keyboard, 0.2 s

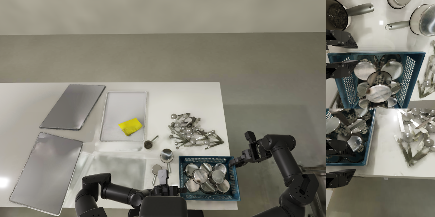R 394 1226 272, -43 90 -13, 90 43 -1, 32. L 73 1224 131, 44 88 15, 89 -45 -1, 32. Camera 1293, -2 88 48, 100 2 0

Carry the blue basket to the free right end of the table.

R> d7 r17 w2 z2 L> a9 r18 s3 z3
